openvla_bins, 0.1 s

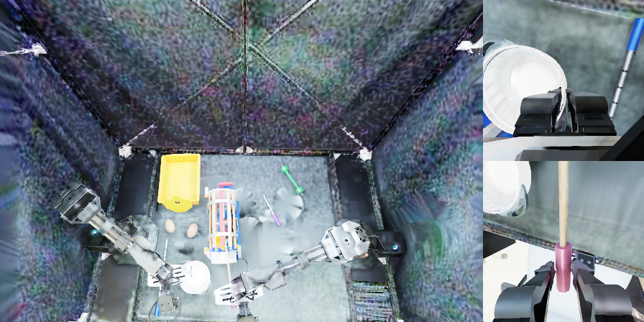R -30 465 953, -21 60 77, 96 -3 29, 17. L -229 441 1040, 16 56 81, -98 21 4, 4. Camera 1236, -1 -45 -89

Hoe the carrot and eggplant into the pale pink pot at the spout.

128 128 128 128 128 128 0 139 130 127 128 130 130 0
